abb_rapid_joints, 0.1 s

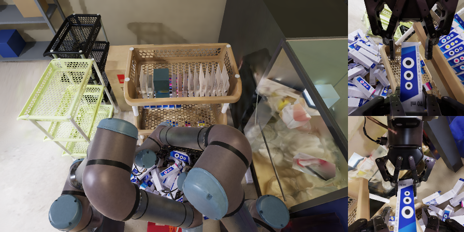R joints 144 -57 100 -95 -128 19, 299 -25 42, 22 -75 -63, -67 35 -66, 63. L joints -4 -56 109 -111 -44 -4, 294 -93 12, 73 32 -60, 68 -36 64, 41. Camera -114 -22 1028, 56 0 -83, -1 -100 -1
T_ROB_R: MoveAbsJ [144.2,-56.9,100.2,-95.3,-127.9,19.3], vmax, fine, tool0;
T_ROB_R: g_MoveTo 63.0;
T_ROB_L: MoveAbsJ [-3.7,-56.2,109.2,-111.0,-44.2,-3.5], vmax, fine, tool0;
T_ROB_L: g_MoveTo 40.8;

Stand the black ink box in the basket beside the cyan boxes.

T_ROB_R: MoveAbsJ [144.4,-58.1,99.2,-93.2,-127.8,19.4], vmax, fine, tool0;
T_ROB_R: g_MoveTo 62.9;
T_ROB_L: MoveAbsJ [-3.5,-56.6,108.0,-109.9,-44.1,-3.2], vmax, fine, tool0;
T_ROB_L: g_MoveTo 0.9;
